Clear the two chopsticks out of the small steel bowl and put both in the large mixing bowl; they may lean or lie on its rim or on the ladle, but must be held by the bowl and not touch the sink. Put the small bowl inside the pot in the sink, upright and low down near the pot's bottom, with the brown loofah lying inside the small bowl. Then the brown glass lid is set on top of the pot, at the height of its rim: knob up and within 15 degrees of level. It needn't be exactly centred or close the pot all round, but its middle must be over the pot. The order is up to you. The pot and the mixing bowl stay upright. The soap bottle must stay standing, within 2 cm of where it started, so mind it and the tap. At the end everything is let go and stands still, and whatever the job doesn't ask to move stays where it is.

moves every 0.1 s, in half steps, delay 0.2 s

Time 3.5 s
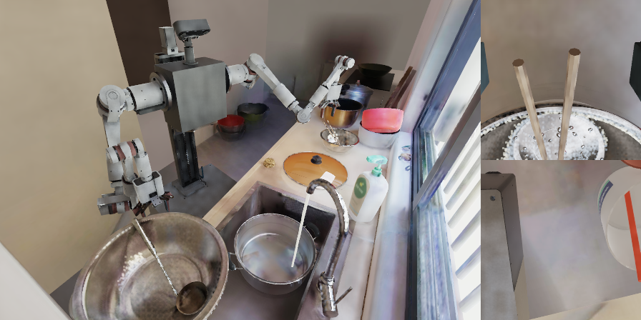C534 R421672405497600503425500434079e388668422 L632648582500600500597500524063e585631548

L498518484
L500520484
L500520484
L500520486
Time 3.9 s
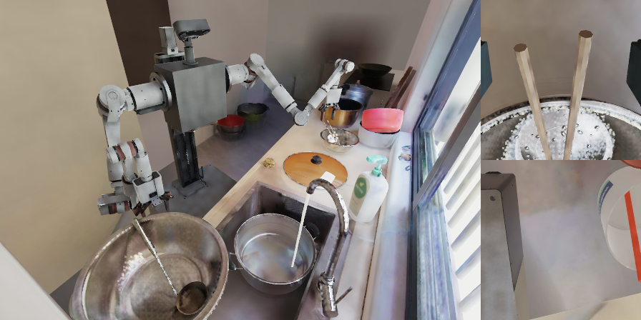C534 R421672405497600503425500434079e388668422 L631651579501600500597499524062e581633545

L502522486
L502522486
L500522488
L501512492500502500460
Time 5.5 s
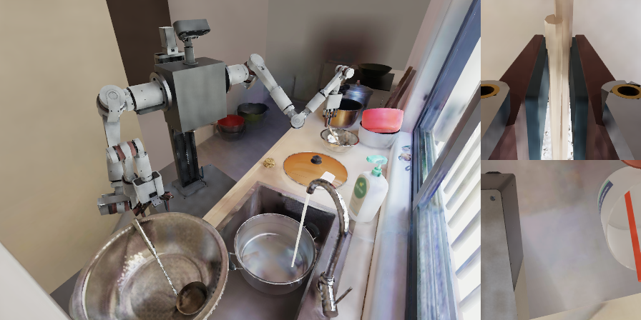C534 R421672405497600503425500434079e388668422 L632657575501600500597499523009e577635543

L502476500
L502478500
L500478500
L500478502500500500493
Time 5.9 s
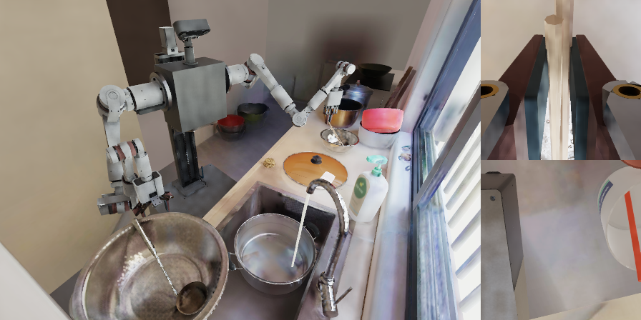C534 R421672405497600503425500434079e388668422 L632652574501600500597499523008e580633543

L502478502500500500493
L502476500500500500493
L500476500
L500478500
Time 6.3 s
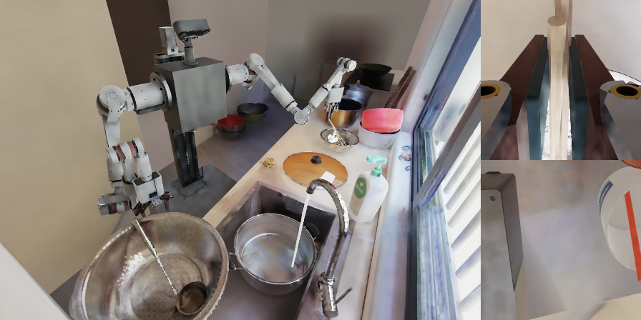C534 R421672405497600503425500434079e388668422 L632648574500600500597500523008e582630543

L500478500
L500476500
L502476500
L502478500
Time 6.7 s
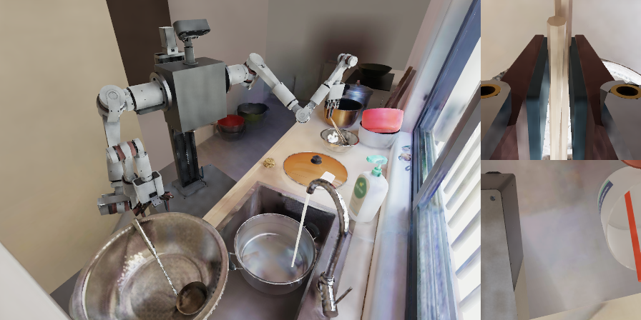C534 R421672405497600503425500434079e388668422 L632643574500600500597500523008e584627543

L500478500
L500478500
L500486500
L500496502
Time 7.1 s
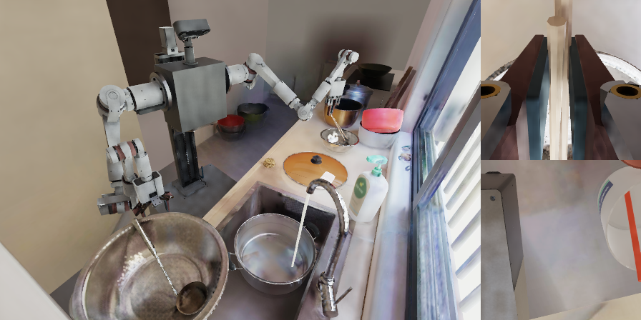C534 R421672405497600503425500434079e388668422 L632638574500600500597500523008e586624544

hold
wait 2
L503500492500504500493e497500496
L510498466500514498493e493502491
L515498433499528496493e486502482
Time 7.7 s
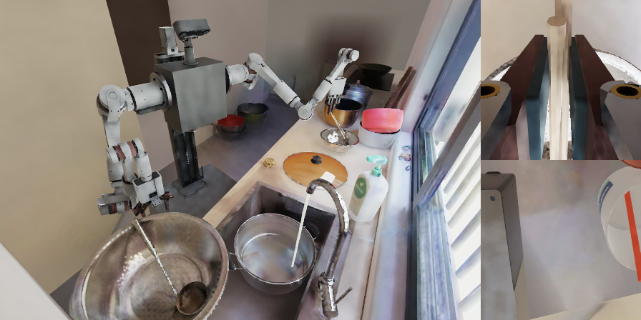C534 R421672405497600503425500434079e388668422 L632637574500600500597500523008e586624543

L517498399499540496493e478504471
L511498365497550496493e471504463
L497498337496560497493e464502458
L476498314494568499493e460502453
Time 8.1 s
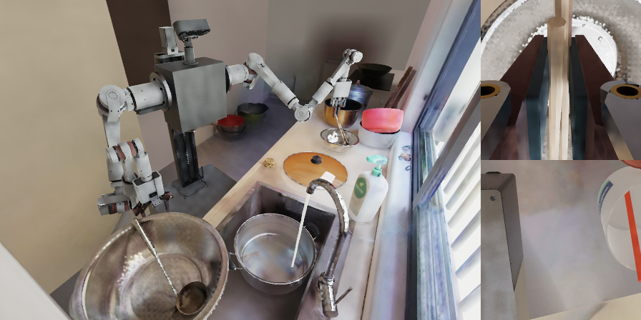C534 R421672405497600503425500434079e388668422 L635636558503600499600497499008e583624539

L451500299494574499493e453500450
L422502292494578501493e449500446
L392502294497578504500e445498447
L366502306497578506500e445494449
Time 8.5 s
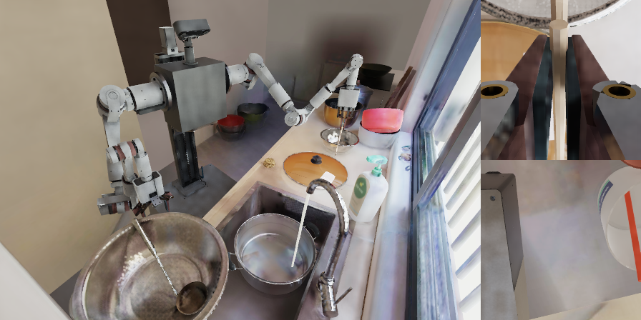C534 R421672405497600503425500434079e388668422 L628636518502600492586494450005e575624529

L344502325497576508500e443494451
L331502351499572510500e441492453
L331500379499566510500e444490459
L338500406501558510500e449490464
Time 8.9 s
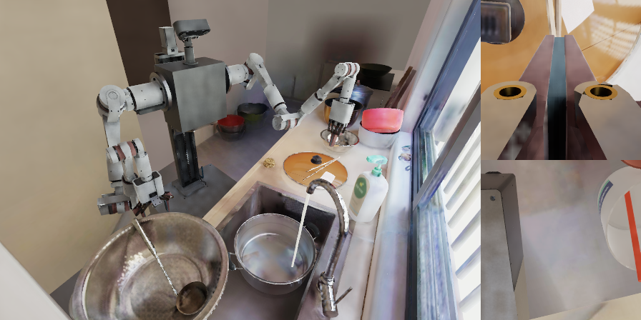C534 R421672405497600503425500434079e388668422 L599636478492599491545496411000e564623519

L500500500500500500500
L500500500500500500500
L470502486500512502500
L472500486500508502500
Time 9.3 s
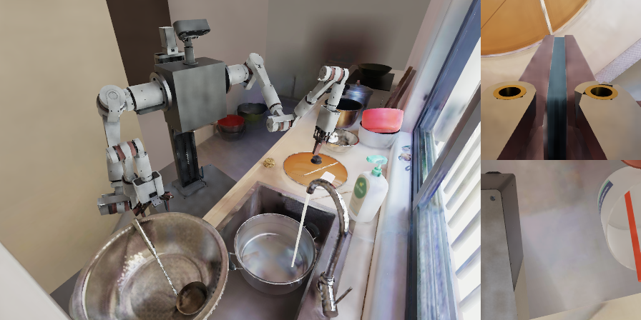C534 R421672405497600503425500434079e388668422 L581637466486599494523497403000e558622515

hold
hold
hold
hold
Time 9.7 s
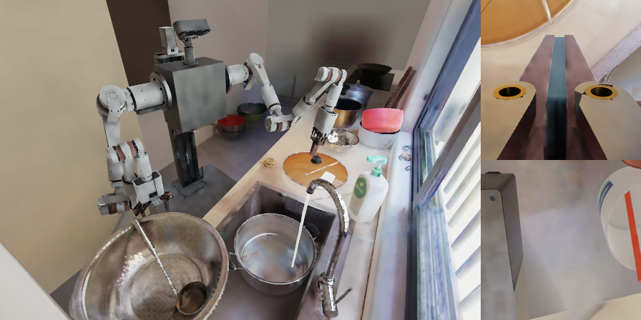C534 R421672405497600503425500434079e388668422 L577637464485599495518498402000e556622514

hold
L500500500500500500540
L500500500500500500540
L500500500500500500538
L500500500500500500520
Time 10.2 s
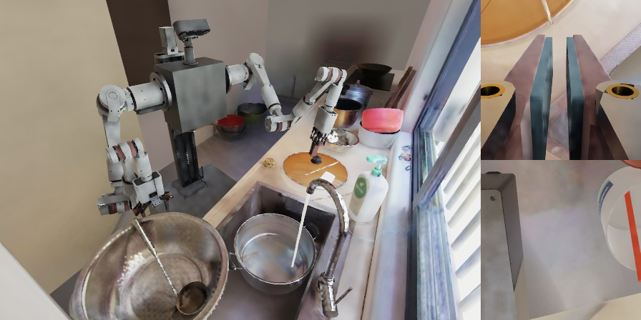C534 R421672405497600503425500434079e388668422 L577637464485599495518498402016e556622514

L500500500500500500506
hold
hold
hold
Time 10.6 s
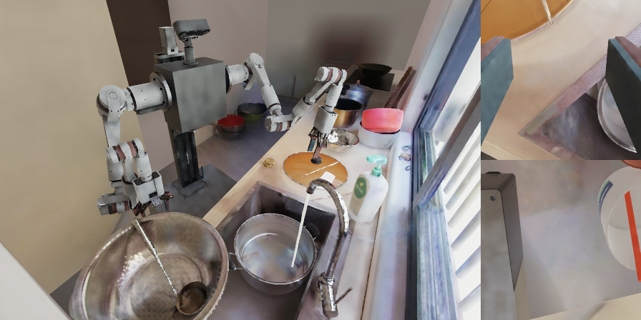C534 R421672405497600503425500434079e388668422 L577637464485599495518498402044e557622514

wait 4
L507504491e504498501
L526518470499500494500e515492504
L554536449500500488500e529484508
L581554439504498483500e540476511
L605568442506496481500e546470514
L619576452505496479500e549468518
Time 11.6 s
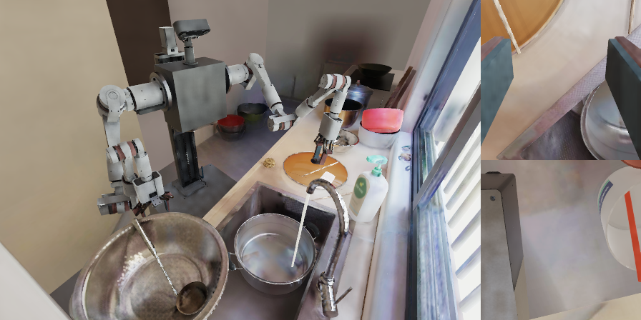C534 R421672405497600503425500434079e388668422 L585642455490599495519496402044e560620515

L627578471505496479500e547470518
L624570490506496481500e541474519
L601554501504496483500e532478516
L563532506503496490500e519490510
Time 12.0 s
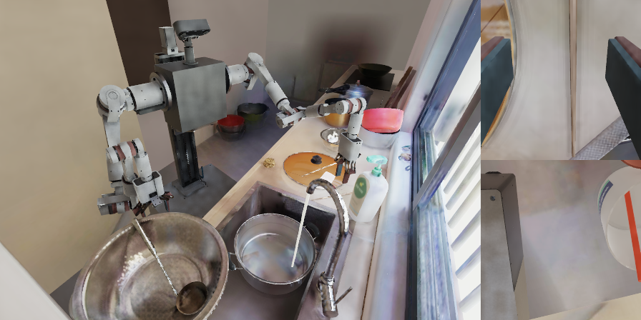C534 R421672405497600503425500434079e388668422 L610658446505600497520496402044e569614518

L525514505e506496503
L504502501
hold
hold
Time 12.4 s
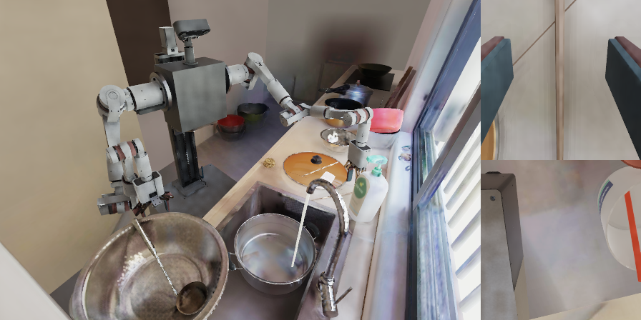C534 R421672405497600503425500434079e388668422 L621664446511599499522497403044e573611520

hold
L500506498500500500486
L500512498500500500486
L500512500500500500490
L500512500
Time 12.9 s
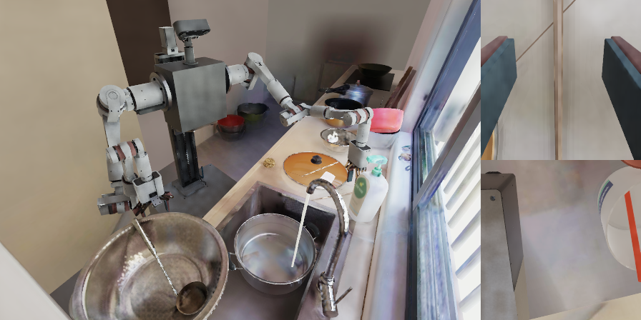C534 R421672405497600503425500434079e388668422 L621665446512599499522496403036e573611520

L502512500
L502510500
L500508500
L500508498
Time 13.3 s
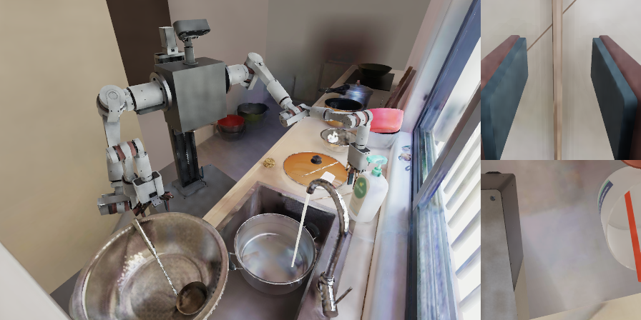C534 R421672405497600503425500434079e388668422 L621667446512599499522496403030e573612520

L500508498
L500508500
L500506500e509498507
L500504500e509496507
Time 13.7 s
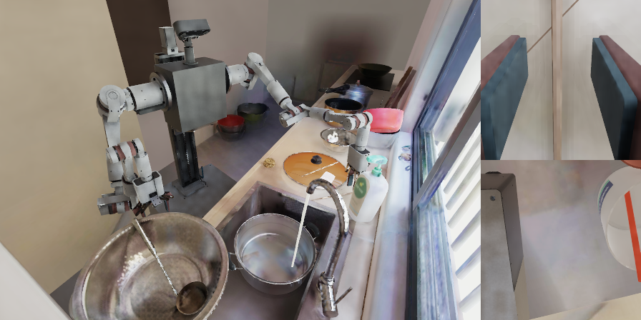C534 R421672405497600503425500434079e388668422 L622669446512599499523496403030e573613521

L502504502
L500504500
L500504500
L500504500
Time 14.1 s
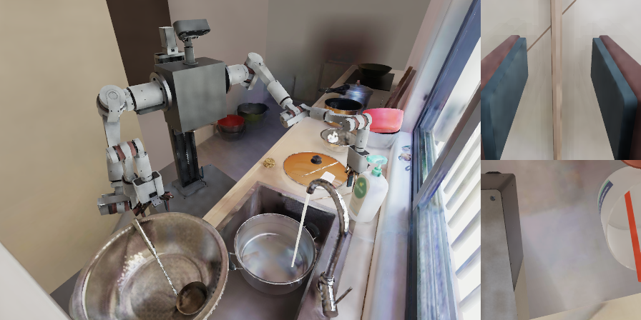C534 R421672405497600503425500434079e388668422 L621670446512599499522497403030e574613521

L500506500
L500506500
L500504500
L500504500
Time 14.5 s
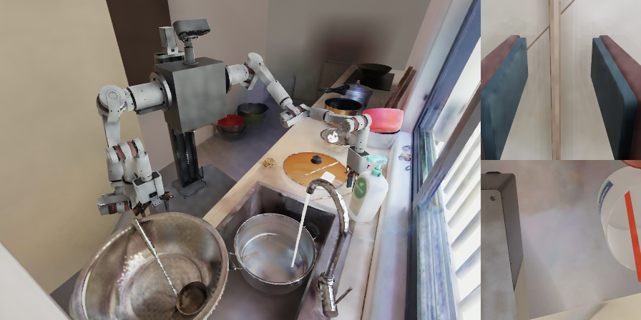C534 R421672405497600503425500434079e388668422 L621671445512599499522496403030e574613521

L500504500
L500506500
L500504500
hold
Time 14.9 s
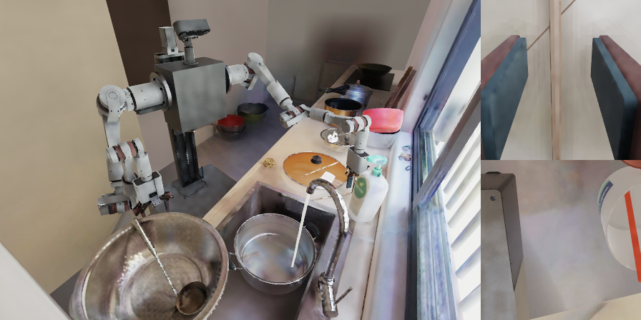C534 R421672405497600503425500434079e388668422 L621672445512599499522496403030e574613521

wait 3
L500504500
L500508500502500500500
L500508500
L500506500
L500506500
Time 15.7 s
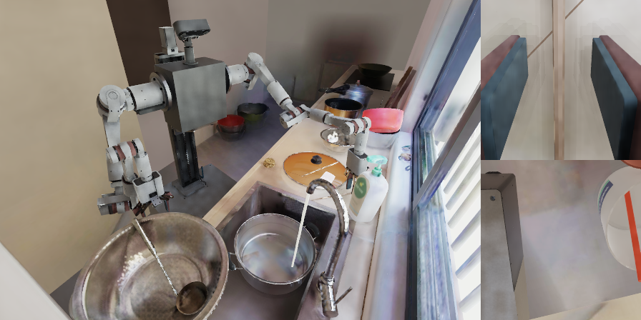C534 R421672405497600503425500434079e388668422 L622674446511599500522498403030e574614521

L500506500
L500504500
L500504500
L498506500
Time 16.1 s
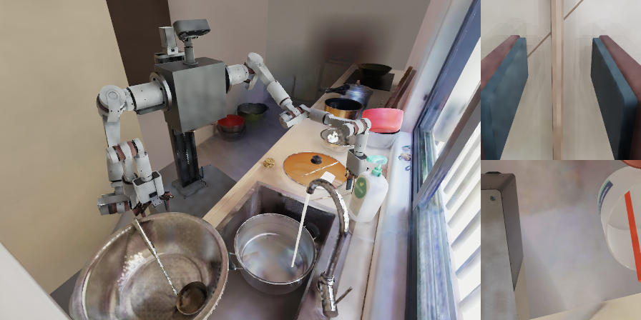C534 R421672405497600503425500434079e388668422 L622674446512599500522497403030e574614521

L500506500
L500506500e506492501
L500504500502500502500e506490501
hold
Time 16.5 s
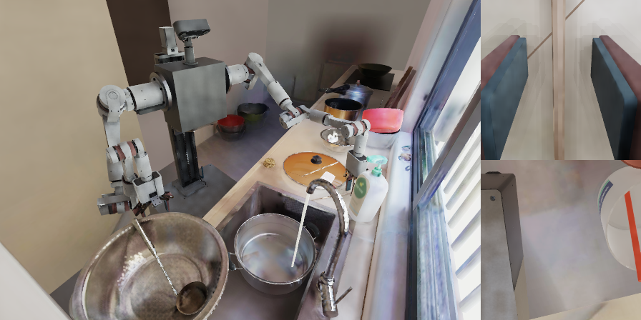C534 R421672405497600503425500434079e388668422 L622676446511599500522497403030e574614521

L500500500
L498504500
L500504500
L500504500
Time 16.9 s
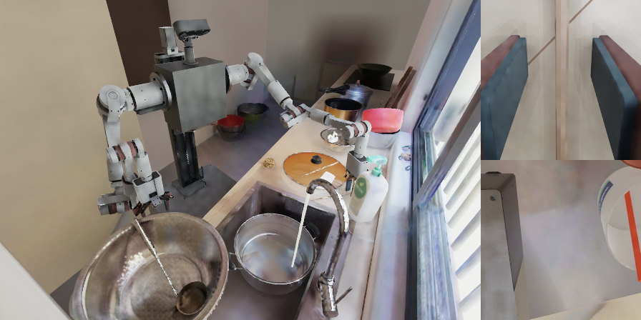C534 R421672405497600503425500434079e388668422 L622677446511599501523499403030e574613521

L500504500
hold
L500502500500500500470
L500500500500500500470
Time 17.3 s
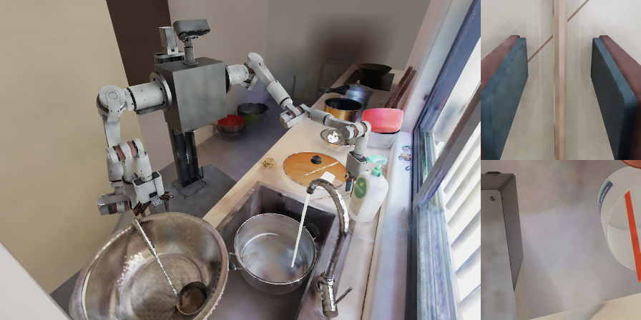C534 R421672405497600503425500434079e388668422 L622677446511599501523499403030e574613522

L500500500500500500479
hold
hold
hold
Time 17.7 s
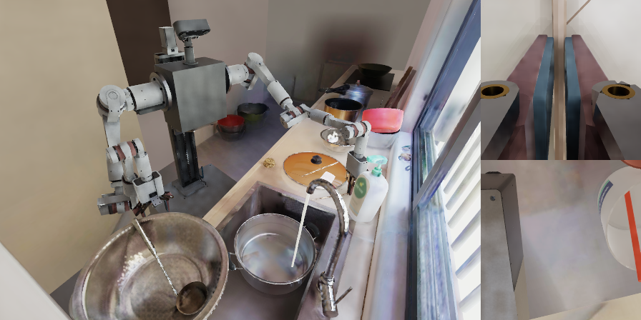C534 R421672405497600503425500434079e388668422 L622677446511599501522499402005e574613522

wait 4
L500500500500500500514
L500500500500500500508
L498500498500500500506
L498502500
hold
hold
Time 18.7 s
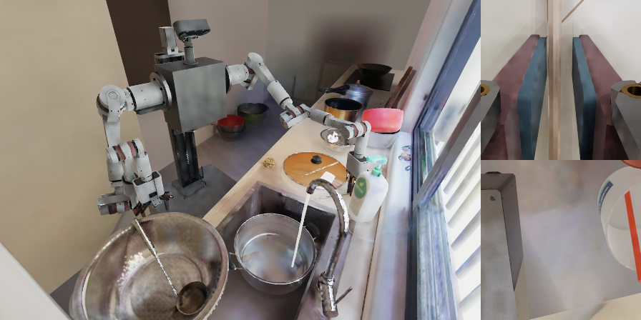C534 R421672405497600503425500434079e388668422 L622677445512599500522498403012e574613521

L500502500
L500504500
L500504500
L498506502
L498506502
L500504500500498500488
L498504500500498500488
L492510501500498502494
